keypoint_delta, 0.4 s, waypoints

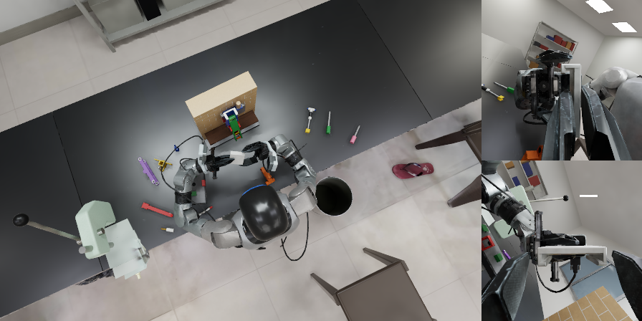R 0 974 227, -85 -33 -41, 14 -89 43, 72. L -38 965 222, 94 -31 15, 0 -42 -91, 6. Camera 1189, -1 98 22, 100 1 0

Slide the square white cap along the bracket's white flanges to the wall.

R492497496500497504499504499 L500500500500503505500498495
